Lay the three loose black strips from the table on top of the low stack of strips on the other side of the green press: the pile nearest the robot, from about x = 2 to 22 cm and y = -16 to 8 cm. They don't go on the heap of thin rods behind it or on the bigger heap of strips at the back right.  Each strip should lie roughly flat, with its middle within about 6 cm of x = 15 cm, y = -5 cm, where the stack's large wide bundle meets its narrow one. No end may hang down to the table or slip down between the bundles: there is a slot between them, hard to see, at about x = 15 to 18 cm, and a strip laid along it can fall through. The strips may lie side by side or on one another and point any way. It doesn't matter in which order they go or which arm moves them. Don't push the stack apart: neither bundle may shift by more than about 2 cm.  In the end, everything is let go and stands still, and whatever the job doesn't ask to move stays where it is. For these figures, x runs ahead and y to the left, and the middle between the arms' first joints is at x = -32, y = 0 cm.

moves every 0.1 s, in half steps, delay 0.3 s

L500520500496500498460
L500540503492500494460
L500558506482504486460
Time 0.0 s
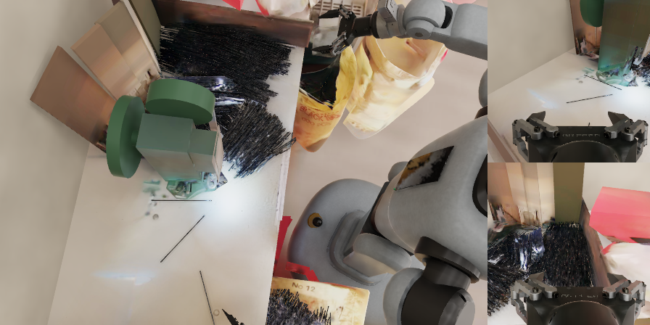C576 R553761410420557519525503597102e699722369 L483767220445554564578505563102e607738177

L500564506474506480460e460458445
L501558507470508478460e443450436
L504556507469510477472
L501550510469512480487
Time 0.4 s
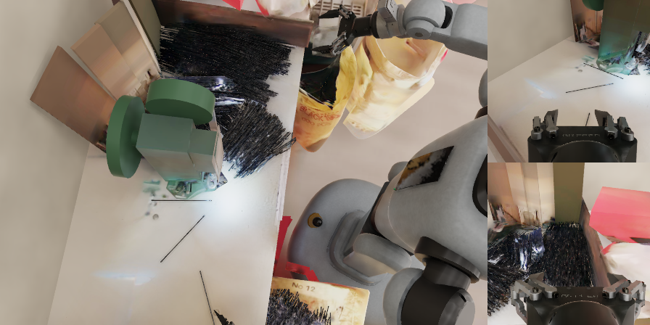C576 R553761410420557519525503597102e699722369 L483775220449563559578505562056e603736174

L499552508469512480500
L498556510472514480500
L509576498462518475500e311276434
L511582498467522478500e335368494
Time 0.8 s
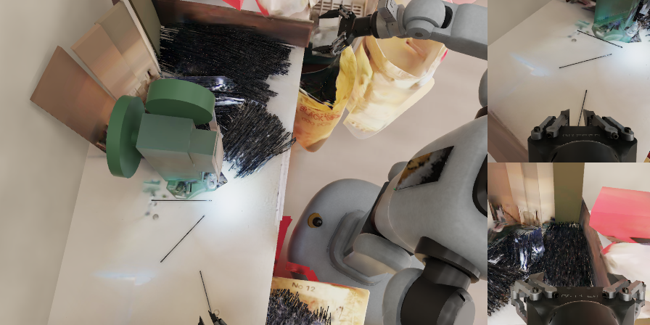C576 R553761410420557519525503597102e699722369 L483784222463581547583506555022e587723162

L506576498475520484500
L500548494486512491500
L500538497493508495500
L499540501496508496500
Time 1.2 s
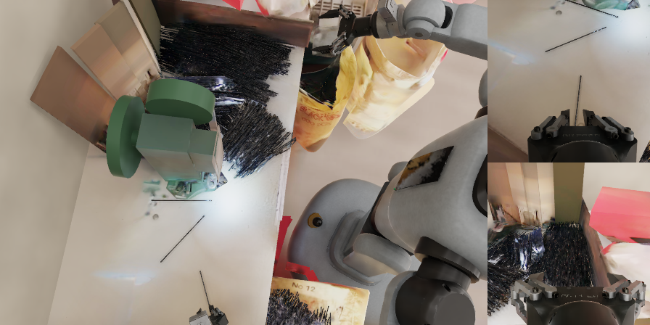C576 R553761410420557519525503597102e699722369 L483796223480593532590504543022e558689151

L499542501495510497500e442472522
L495530497496506498500
L500526494
L500522494
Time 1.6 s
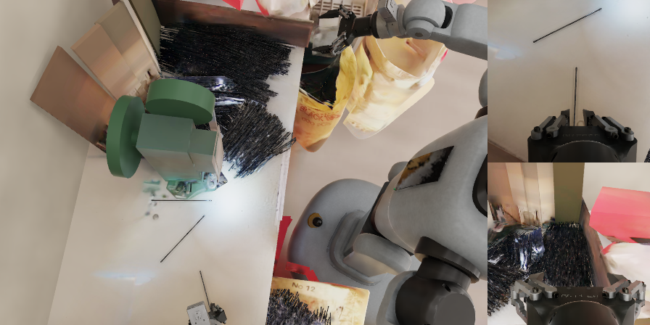C576 R553761410420557519525503597102e699722369 L483805224486595529593503536022e545684154

L502520496499502499500
L503516497
L500514497
L502514496
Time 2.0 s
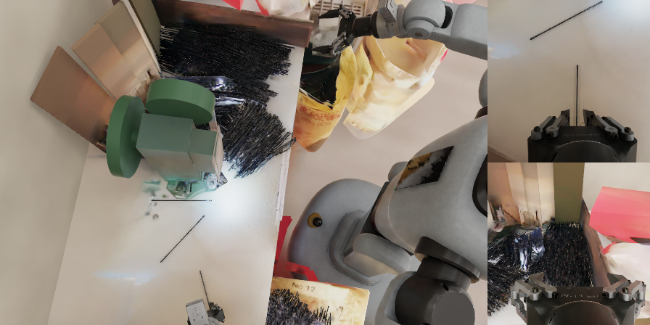C576 R553761410420557519525503597102e699722369 L482809224487595528594503534022e539681157

L500514497
L502514496
L502510496
L502506496
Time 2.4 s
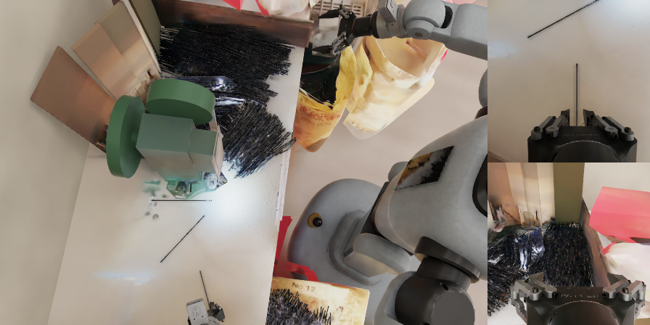C576 R553761410420557519525503597102e699722369 L482811224488595528594502533022e536680158

hold
hold
hold
hold
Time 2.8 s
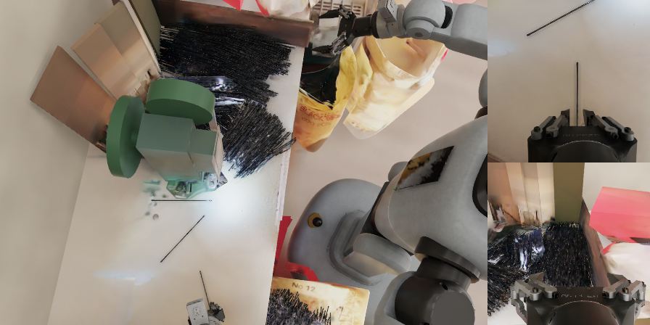C576 R553761410420557519525503597102e699722369 L482813224488595528594502533022e535680159

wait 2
L500504500500502500500
L501508501
L501510499
L501512499
L501510499
L501506499
L501506499
